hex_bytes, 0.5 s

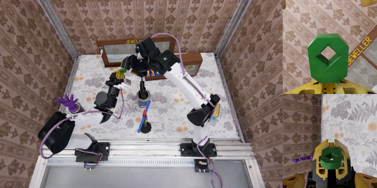R -88 589 489, -69 64 34, 69 72 4, 51. L -142 643 515, 26 -30 92, 69 72 4, 10. Camera 947, -3 86 50, 100 4 0

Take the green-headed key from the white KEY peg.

81580C96680080080071A8057FF802800800800FFF
